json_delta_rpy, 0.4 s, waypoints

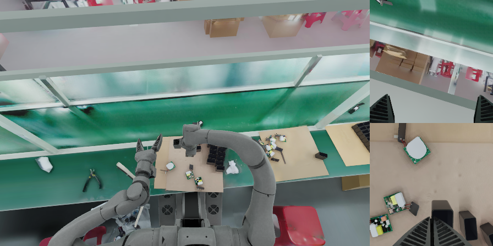R 454 9 161, 0 0 -100, 100 -3 0, 1. L 475 230 371, 94 0 -35, -10 95 -28, 119. Camera 39 36 1324, 49 0 -87, 0 -100 0

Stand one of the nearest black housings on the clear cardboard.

{"right": {"position": {"x": 68.9, "y": 39.5, "z": -23.5}, "rotation": {"roll": 0.1, "pitch": 0.4, "yaw": 4.0}, "grip": 0.00}}
